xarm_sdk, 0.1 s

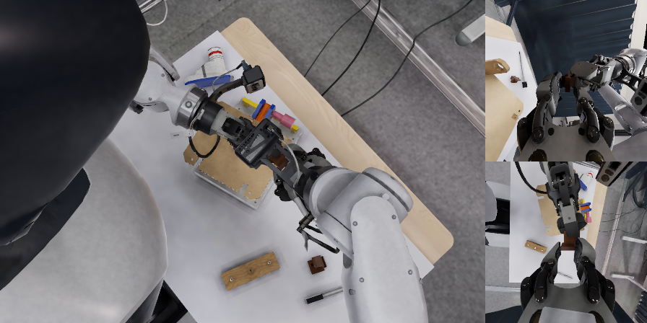R 328 -82 344, 6 57 -82, 98 12 15, 25. L 336 -49 328, 37 -93 -2, -16 -8 98, 22. Camera 142 -192 1115, 17 20 -96, 76 -65 0
right.set_servo_cartesian([327.5, -82.0, 344.1, 169.4, -33.7, 103.0])
right.set_gripper_position(178)
left.set_servo_cartesian([335.6, -49.0, 327.6, 91.0, -10.2, 21.7])
left.set_gripper_position(153)

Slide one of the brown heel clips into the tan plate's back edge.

right.set_servo_cartesian([326.0, -82.0, 344.4, 169.2, -33.6, 103.0])
right.set_gripper_position(0)
left.set_servo_cartesian([333.9, -46.4, 327.6, 91.1, -10.2, 21.6])
left.set_gripper_position(161)
